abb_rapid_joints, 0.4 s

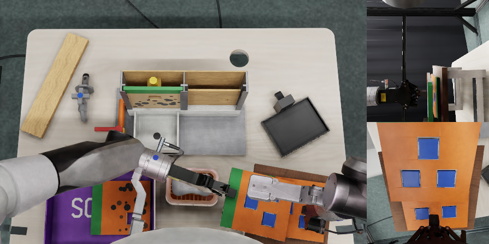R joints 83 78 -120 -135 36 61 22, 198 -254 145, -1 3 -100, 97 -24 -2, 0. L joints -49 18 109 -57 68 -33 56, 236 -98 135, -35 -94 -5, 2 5 -100, 8. Camera 145 -1 1092, 25 0 -97, -1 -100 0
T_ROB_R: MoveAbsJ [82.9,78.0,-120.4,-134.5,35.9,61.2,22.1], vmax, fine, tool0;
T_ROB_R: g_MoveTo 0.0;
T_ROB_L: MoveAbsJ [-49.4,18.4,109.1,-56.8,68.2,-33.4,55.8], vmax, fine, tool0;
T_ROB_L: g_MoveTo 8.0;

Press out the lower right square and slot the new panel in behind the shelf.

T_ROB_R: MoveAbsJ [84.7,75.1,-121.9,-132.5,38.9,53.7,23.6], vmax, fine, tool0;
T_ROB_L: MoveAbsJ [-50.6,28.1,110.0,-64.5,68.7,-32.1,55.1], vmax, fine, tool0;
T_ROB_L: g_MoveTo 0.0;
